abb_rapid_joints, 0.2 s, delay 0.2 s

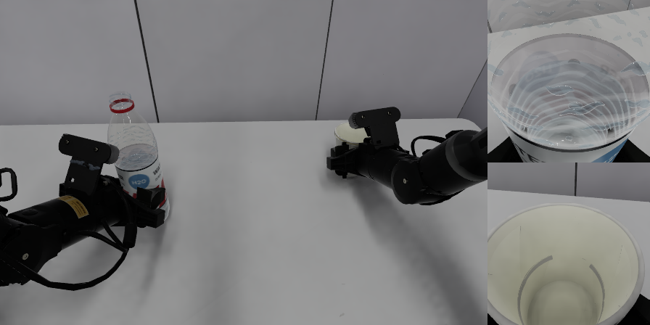R joints 8 129 -62 0 -33 -1, 535 -224 46, 87 13 -47, 15 -99 -1, 56. L joints -24 107 -33 -2 -42 1, 394 145 82, 82 -33 -47, -37 -93 0, 56. Camera 25 -15 446, 77 0 -64, 0 -100 0
T_ROB_R: MoveAbsJ [7.9,129.0,-62.3,0.2,-32.8,-0.9], vmax, fine, tool0;
T_ROB_R: g_MoveTo 56.5;
T_ROB_L: MoveAbsJ [-23.6,106.9,-33.0,-1.7,-42.5,1.3], vmax, fine, tool0;
T_ROB_L: g_MoveTo 56.3;

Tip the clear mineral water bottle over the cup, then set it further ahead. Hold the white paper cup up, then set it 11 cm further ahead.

T_ROB_R: MoveAbsJ [7.3,131.0,-63.4,0.1,-35.0,-0.8], vmax, fine, tool0;
T_ROB_R: g_MoveTo 54.9;
T_ROB_L: MoveAbsJ [-23.4,111.0,-31.9,-0.4,-47.7,0.7], vmax, fine, tool0;
T_ROB_L: g_MoveTo 53.7;
